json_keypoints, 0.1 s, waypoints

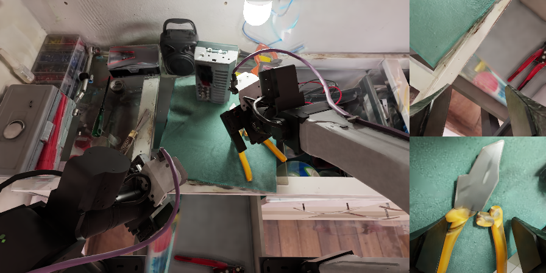R 336 -115 27, 47 31 -83, 55 -83 0, 86. L 149 93 87, 36 -52 -77, -82 -57 0, 71. Camera 77 -7 568, 41 1 -91, 1 -100 0
{"right": {"points": [279.8, -152.9, 126.0, 306.6, -71.4, 26.8, 365.1, -159.5, 26.6]}, "left": {"points": [105.4, 155.8, 179.6, 111.8, 67.4, 86.8, 186.4, 119.2, 87.0]}}

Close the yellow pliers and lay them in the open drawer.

{"right": {"points": [276.5, -149.5, 117.0, 301.5, -67.7, 17.4, 360.7, -156.3, 16.5]}, "left": {"points": [108.3, 174.3, 179.3, 117.7, 87.7, 85.1, 189.0, 143.3, 84.6]}}
